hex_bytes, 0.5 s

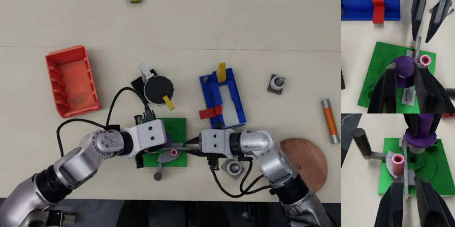R 44 782 91, -85 52 -1, -1 1 100, 14. L -18 754 106, 70 69 16, 22 -1 -97, 17. Camera 851, 0 98 21, 100 0 0

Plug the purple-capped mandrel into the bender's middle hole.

800800800800800800D4F78C8028767E582980CF6E
